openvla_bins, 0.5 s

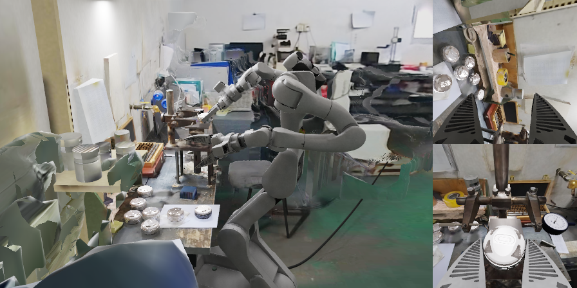R -60 -147 2144, -73 61 32, 12 -34 93, 86. L -104 37 1682, -86 20 47, -32 -93 -17, 119. Camera 974, 0 -94 -34

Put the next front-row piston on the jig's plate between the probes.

113 139 133 128 128 127 97 128 128 128 128 128 128 254
